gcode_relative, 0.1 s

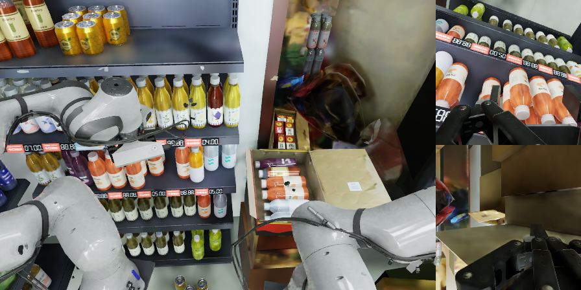R 417 -608 46, 71 63 -31, -67 75 0, 0. L 299 278 341, 22 14 -97, -53 85 0, 74. Camera -314 -95 1022, 73 12 -68, 17 -99 0

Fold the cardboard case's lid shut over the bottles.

T1 G91 G1 X-0.2 Y-0.1 Z1.6
T2 G91 G1 X0.0 Y0.0 Z0.0 A0.0 B0.0 C0.0 S74.4
